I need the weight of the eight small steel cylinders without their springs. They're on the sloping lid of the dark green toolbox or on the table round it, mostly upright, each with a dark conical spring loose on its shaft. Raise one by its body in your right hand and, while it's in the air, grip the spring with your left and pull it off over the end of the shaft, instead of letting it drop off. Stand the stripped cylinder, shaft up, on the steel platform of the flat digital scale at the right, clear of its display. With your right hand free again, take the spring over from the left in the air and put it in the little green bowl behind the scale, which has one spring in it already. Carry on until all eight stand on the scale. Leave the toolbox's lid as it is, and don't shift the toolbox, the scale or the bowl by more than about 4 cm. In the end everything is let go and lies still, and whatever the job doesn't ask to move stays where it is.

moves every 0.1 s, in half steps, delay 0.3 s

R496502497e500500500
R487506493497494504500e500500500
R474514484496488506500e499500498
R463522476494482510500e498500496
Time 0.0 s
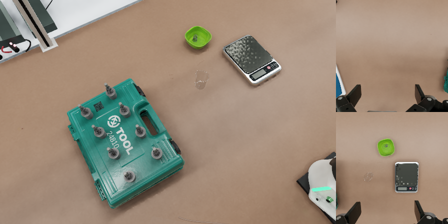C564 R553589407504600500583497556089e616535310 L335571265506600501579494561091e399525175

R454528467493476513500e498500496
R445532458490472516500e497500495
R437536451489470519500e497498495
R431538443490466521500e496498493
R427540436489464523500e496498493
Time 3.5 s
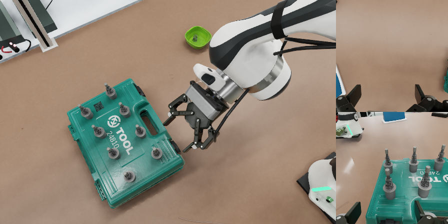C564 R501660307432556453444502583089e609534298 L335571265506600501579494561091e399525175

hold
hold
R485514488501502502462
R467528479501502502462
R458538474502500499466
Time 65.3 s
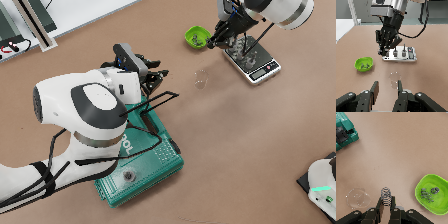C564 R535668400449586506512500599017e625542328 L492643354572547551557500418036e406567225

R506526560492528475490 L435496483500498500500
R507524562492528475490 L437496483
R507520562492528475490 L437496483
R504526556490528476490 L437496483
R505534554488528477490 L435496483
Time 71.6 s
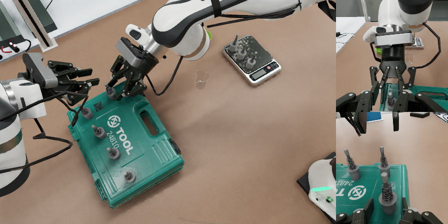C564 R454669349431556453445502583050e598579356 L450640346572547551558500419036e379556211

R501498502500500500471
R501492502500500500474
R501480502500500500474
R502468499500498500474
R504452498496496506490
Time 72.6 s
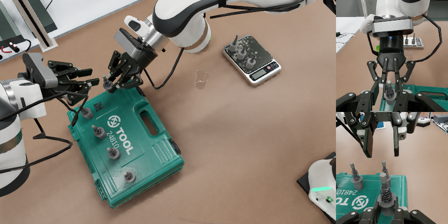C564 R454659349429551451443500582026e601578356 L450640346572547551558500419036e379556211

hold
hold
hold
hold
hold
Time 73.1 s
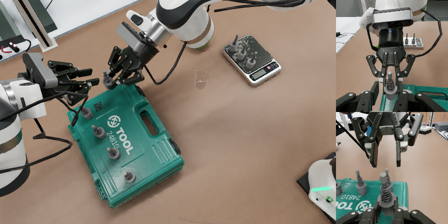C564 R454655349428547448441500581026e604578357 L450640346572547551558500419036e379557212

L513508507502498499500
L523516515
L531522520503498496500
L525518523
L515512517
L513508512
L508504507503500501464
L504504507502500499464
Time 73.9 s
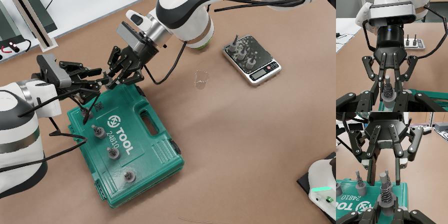C564 R454655349428547448441500581026e604578357 L456644350572545553559500419036e380562216

L502502504500500500467
L503500501500500500477
L502496499500500500485
L498492501500500500486
L497476499500500500486
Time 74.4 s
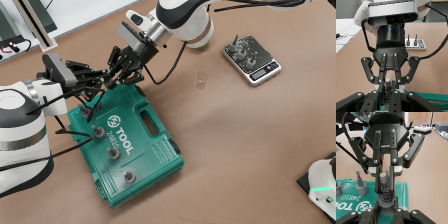C564 R454655349428547448441500581026e604578357 L457645351572545553559501419015e382563217

L499464498
L500450496
L498442496
L498446496
L498458496
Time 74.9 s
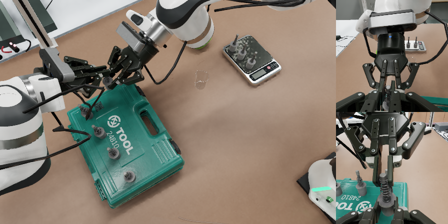C564 R454655349428547448441500581026e604578357 L457638351572545553559501419014e383559215

L500484496
L498496496
L498504496
hold
hold
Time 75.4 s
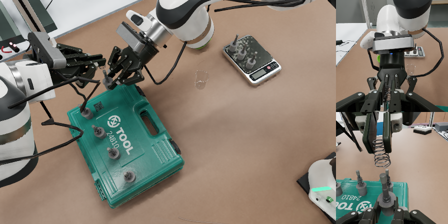C564 R454655349428547448441500581026e604578357 L457629351572545553559501419014e386553212

hold
hold
hold
hold
hold
hold
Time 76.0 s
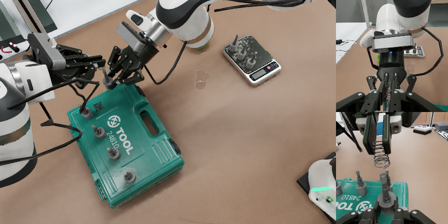C564 R454655349428547448441500581026e604578357 L457629351572545553559501419014e385553211

R511504517e505498502
R544514556503500496490e525492505
R596524608504498495490e553484507
R650526650504496495490e581476508
R693524669503496496490e594474504
R726520666e599470497
R751508648499500498490e600466485
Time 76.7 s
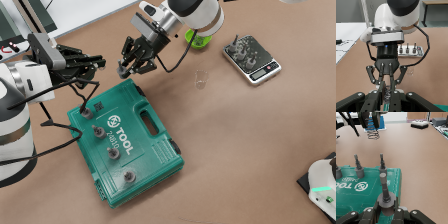C564 R472660370430551450441499581026e614575358 L457629351572545553559501419014e385553211

R764496622e598466477
R764482590496502502490e592466469
R743474558494504505490e579472466
R705472533495504507490e563476466
R650474513496502505490e545482473
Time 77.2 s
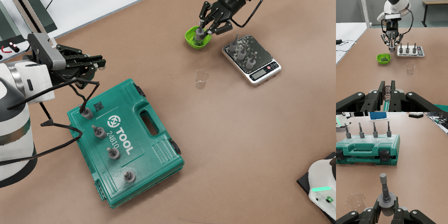C564 R540662408430552451442500582026e638568355 L457629351572545553559501419014e385553211

R581482501e520488483
R523494497e504492494
R497502495
R496502497
hold
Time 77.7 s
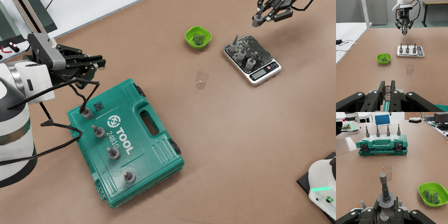C564 R574656413427547451444500583026e651564349 L457629351572545553559501419014e385553211

hold
hold
hold
R501524497499502503490 L514504502
R501550497 L529506503
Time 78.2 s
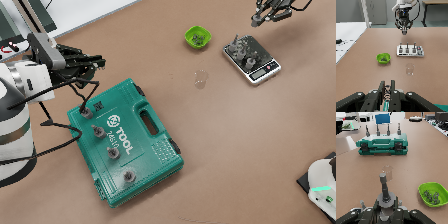C564 R574657413427548451444500583026e651565350 L457629351572545553559501419014e386554212

R500570500 L545510509
R499572503 L550510510
R497566504 L551514512
R497568504 L550514510
R499566503 L551512512500502500490
R500564504 L550512510
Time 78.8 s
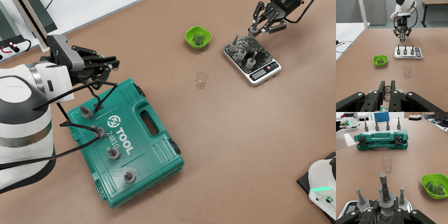C564 R574672412426547451445500583026e652571354 L468631351572545553559501419014e390557216

R500546504 L549512513
R499534503 L550512510
R499520503502500499514 L553512511
R499516503502500499509 L551512512498500501490
R498510501500498500509 L551512512
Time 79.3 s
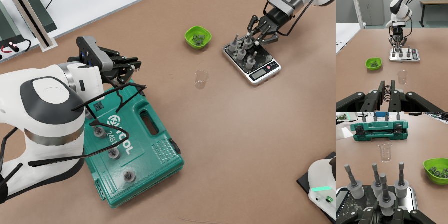C564 R574686413426546451445500583026e652579358 L482635353573545552558501418014e398561221

R500506500 L551510512
R502494504 L552510509
R504482503 L550512510
R507454505 L551512512501502502490
R509436504 L551512512
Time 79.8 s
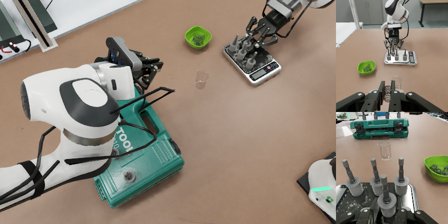C564 R574687413426547451444500583034e652579358 L496638355573546551558500418014e408566225

R512428505 L544510511
R509432504 L538506508
R507434505 L531504509
R504462503 L519502506
R494464488 L526504507
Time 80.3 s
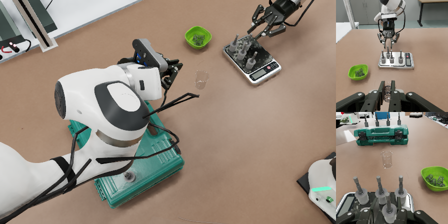C564 R577671415427547451444500583034e652572354 L508641357573546551557500418014e418571227

R481456476 L535506507
R484450477 L538508508498502501490
R477468469500502500500 L541508510
R466492455 L544506511
R457498446 L555508510
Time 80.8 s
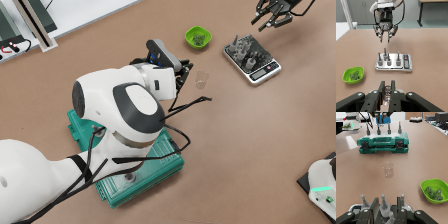C564 R575658412427547451444500583034e651564349 L516643358573546550557500418014e425575228

R456490448500500500500 L554510509
R459490451 L538506512
R462494452 L528504511
R461492450 L519500506
R458490449 L517498503
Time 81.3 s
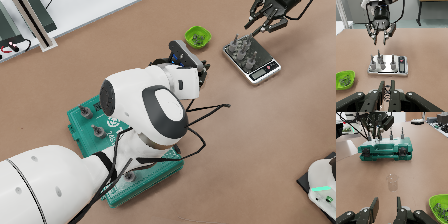C564 R564655399427546450444501583034e647555342 L528646359573547550556500417014e436581227

R457492450501502502500 L510496502
R459492451 L504498503
R461492450 L501496502
R459490451 L501496502
R458490449501500502500 L503496501
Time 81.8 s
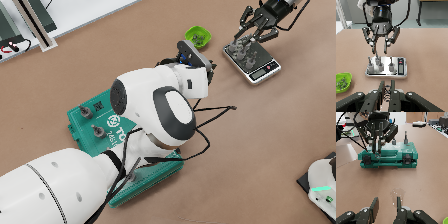C564 R555653387426545450444501583034e642549336 L531646360573547550557500418014e440584227

R459490451 L503496501
R477496473
R479496477
R477494473
R474494466
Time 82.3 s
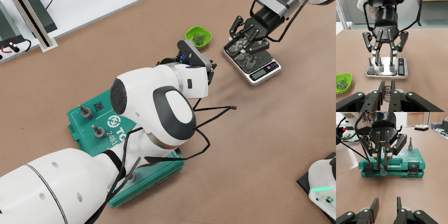C564 R544650373426545450444500583035e636543328 L531646360573547550556500417014e440585227

R485498483
R490498489
R489498488
R486498482
R488498486
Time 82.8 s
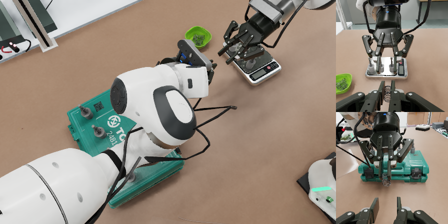C564 R539649368425544450445500583034e632540324 L531646360573547550556500417014e440584227

R490498489
R491500491
R490500489499500503500
R491498491
R494500496
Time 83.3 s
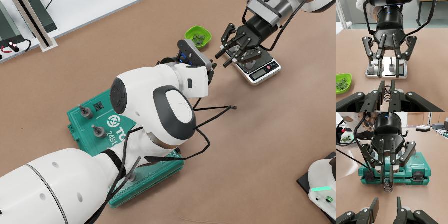C564 R537648365425544450444500583034e631539322 L531646360573547550556500417014e440584227

hold
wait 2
R486506494
R474514484
R469518480
R473518482501500497500
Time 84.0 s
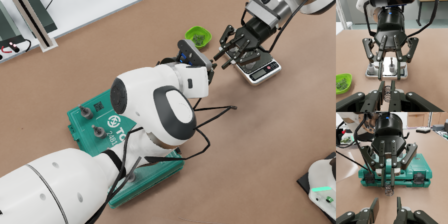C564 R535648363425543450444500583034e630539322 L531646360573547550556500417014e440584227

R481512489
R485510492
R491506496500502500465
R494504496501502502465
R495502496501500502468
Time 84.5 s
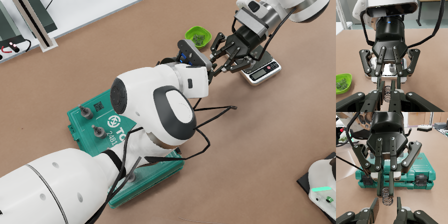C564 R529652359426544450444500583034e630540324 L531646360573547550556500417014e440584227

R499502498500500500478
R500500500500500500482 L500500500500500500522
R500500500500500500482 L500500500500500500522
R506504504500500500482 L500500500500500500522
R513508509 L500500500500500500513
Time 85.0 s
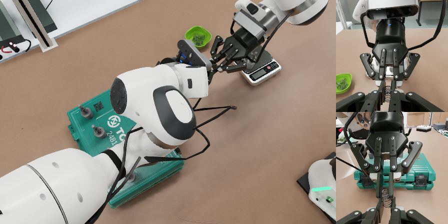C564 R528652358425544450445500583018e630540325 L531646360573547550556500417014e440584227

R520518526504506494490
R522524538506514490490
R512524546509522482490 L488498486
R507522548510528479490 L477496472500502500500
R497520551511530477490 L461492455
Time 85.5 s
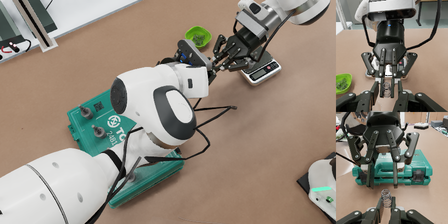C564 R531655362424547454448500585018e630540325 L531646360573547550556500417036e439584227

R494520550509528478490 L456490448500504500500
R493520553509528478490 L456492444500506500500
R494520555506528477490 L458490443
R494520555505528475490 L457490446500504500500
R494520555503528476490 L458490445
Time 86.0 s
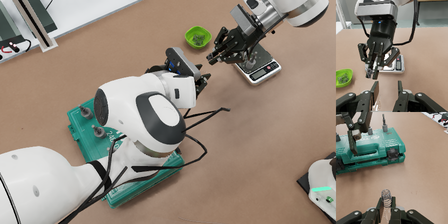C564 R532661378427566480474500597018e625538320 L523644350574547548554500416036e425574227

R494522555502528477490 L459490447500504500500
R497522555502528477490 L458488448
R495522556499528476490 L458488448500504500500
R494522555498528474490 L458488445
R495522556496528475490 L459488447500504500500
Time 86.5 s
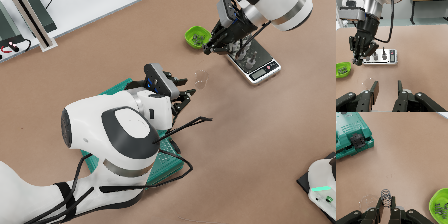C564 R530666392441581501501500600018e621540323 L511642337576547545552500414036e406567225

R496520558496528475490 L459486447
R497522560494528476490 L458488449502504499500
R496522558494528474490 L458488448
R496522558492528475490 L458488448501504497500
R498520557492528475490 L458486449
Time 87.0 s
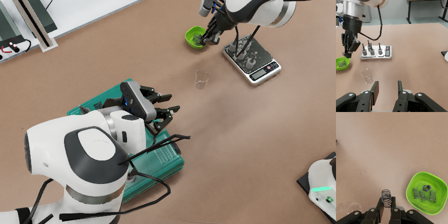C564 R529672406462592510528501596018e614545330 L501640323577548543549500413036e389564220

R499526555490528476490 L458484449502504499500
R498532553488528477490 L458486449501504502500e449484461
R496540540491522482490 L458486449500504500500
R498544532493518486490 L459488447500504500500
R502538513496510493514 L459486447502504499500
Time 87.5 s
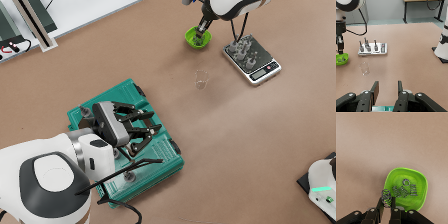C564 R528679420485599508553501585018e604553337 L489637310578547541547500412036e374562212

R501526506498502496509 L460484448
R504510503502500499509 L458484449501504497500
R502502504 L458486449
R501482502 L458486448502504499500
R503464501 L460486448502504499500e476468431
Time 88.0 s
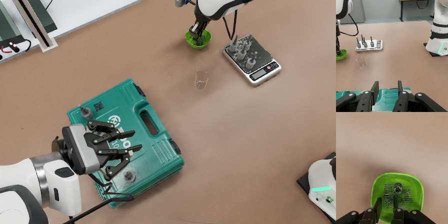C564 R528687423491599506559500580028e598560342 L479635297579547539544500410036e363558199

R500442491503490505525 L468486460e488468441
R496440484505482511525 L478486475500502500500
R499450480505482511522 L488492481
R501468488504488507513 L491496487e490500480
R497476490504490507500 L495492494502502499500e486506487
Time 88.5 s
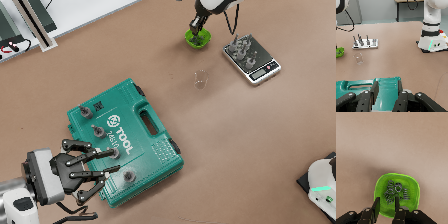C564 R527678423489599508555500583034e600557340 L470633286580547537542499409036e356554187

R498478492504490507500 L495496496
R500476491503492505500 L496498497
R499478494501492506500 L497494499
R499484494501494506500 L499494498
R502488495502494504500 L496494497
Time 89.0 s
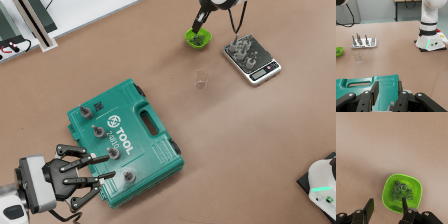C564 R526669420480598510545500589052e605550335 L468633284581547536541499409036e355552182

R499486494502494504500 L498496496
R497484495502494504500 L498496496
R503488496 L499496498
R503494496 L498496501
R501500497 L498494501
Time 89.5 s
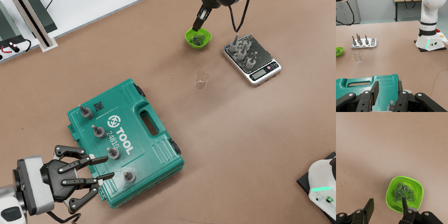C564 R525665419476597510540500592052e607548333 L467633283581547536541499409036e355552181

L500496500
hold
hold
hold
hold
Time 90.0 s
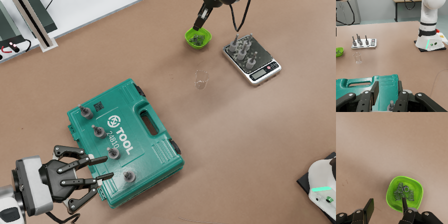C564 R526665419476596510539500592052e607548332 L467632283581547536541499409036e355552181

R497498495499498503500e502498499
R486500485497494504500e501498497
R472500467496490506500e497498495
R457502450496486509500e494496492
R446502433493482513500e492494488
R440500421492478515500e491494487
R433498408491476518500e492494484
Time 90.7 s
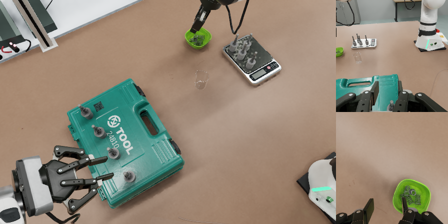C564 R520665412471595506532504595052e607547331 L467632283581547536541499409036e355552181

R431496396492474520500e491492482
R431496387492472520500e491492482
R432494380491472522500e490492480
R434494374492472524500e489492479
R438492370493472526500e491492478
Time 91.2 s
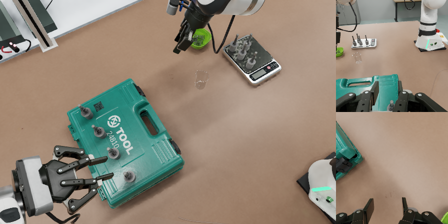C564 R502664386456589490507515599052e604546327 L467632283581547536541499409036e355552181

R445492366495474525500e490490476
R453492367495474525500e492490475
R461494370498476526500e492490475
R469492372499478525500e494492476
R477494375500480522500e496490475
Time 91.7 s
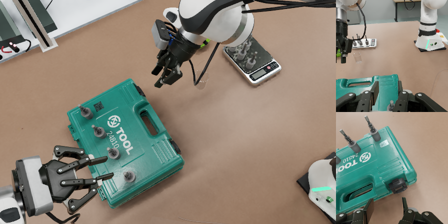C564 R487663354444578472479519596052e602544322 L467632283581547536541500409036e355552181

R484496380501482520500e495492473
R489498391501484520500e494492476
R496498399503486519500e498492479
R500498408504488516500e499494480
R503500418505490513500e499494480
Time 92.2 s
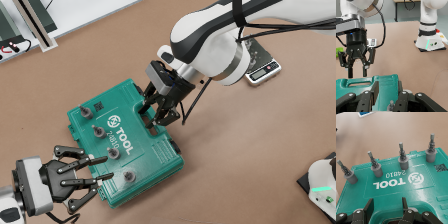C564 R481662317435564459455512589052e600541315 L467632283581547536541500409036e355552181

R505502430504492512500e498494483
R505502444503494510500e499496485
R506500454502496508500e499496489
R504500469501496506500e500498491
R503498483e500498496
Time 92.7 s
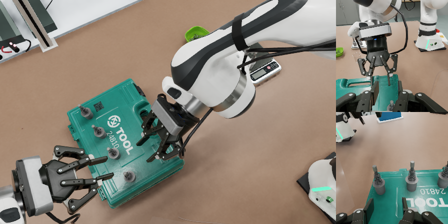C564 R482662296432558454446503584052e600540311 L467632283581547536541500409036e355552181

R499498494e500500500
R497496499
R497498499
R497498499
R496498497
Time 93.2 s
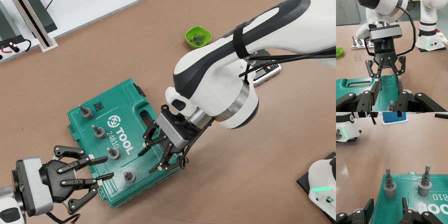C564 R483663292432556454445501583052e599540309 L467632283581547536541500409036e355552181

R496498497
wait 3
R483514488
R467530479
R457542473
R460538478
R470524486
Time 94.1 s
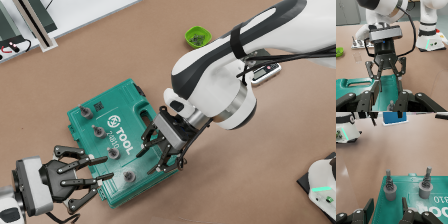C564 R479665289432556453444502583052e597542312 L467632283581547536541500409036e355552181

R478518489
R488512495502500499460
R492510497502500499460
R497504499502500499460
R497502499502500499462
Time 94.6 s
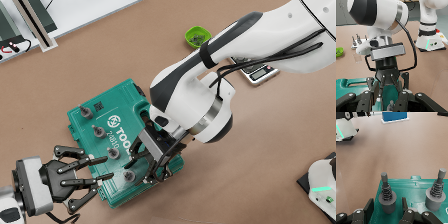C564 R472671285432556453444502583048e588549319 L467632283581547536541500409036e355552181

R500494500502500499471
R498484501500500500474
R500464500499504503474
R502448499498506505474
R505420497496516509490
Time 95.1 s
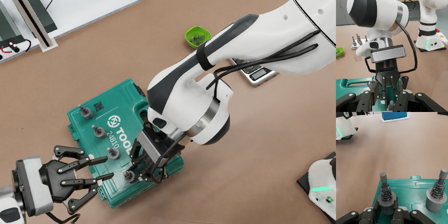C564 R472671285432556454445501583026e589548317 L467632283581547536541500409036e355552181

R504400498493522513490
R505410497497520513490
R505434497498514510490
R502472499497508504490
R500492504
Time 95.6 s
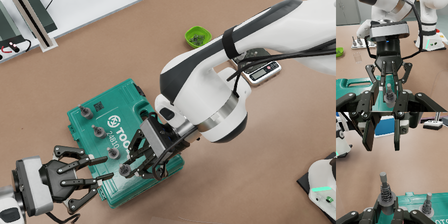C564 R472651285421549462457500590026e597540307 L467632283581547536541500409036e355552181

hold
hold
hold
hold
hold
